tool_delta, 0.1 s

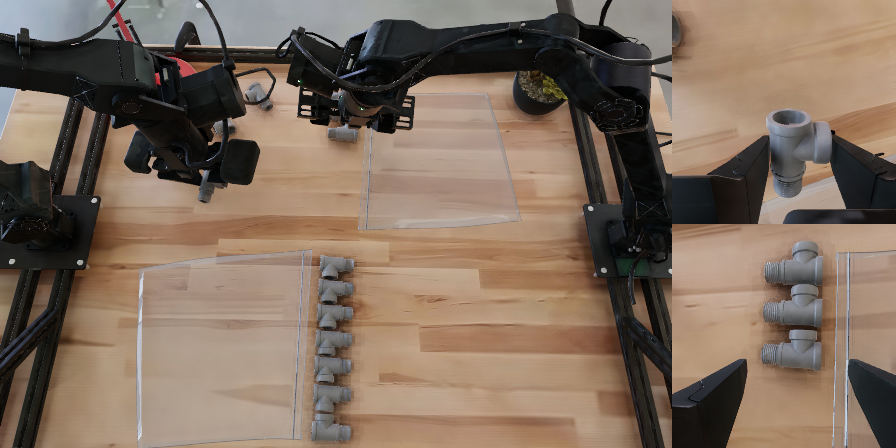R 32 677 479, -10 91 39, 99 13 -4, 62. L -182 667 356, 16 99 2, 97 -15 -19, 35. Camera 749, 1 92 39, 100 -1 0

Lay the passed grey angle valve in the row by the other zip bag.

R501504475532501498499 L519529475467506474465
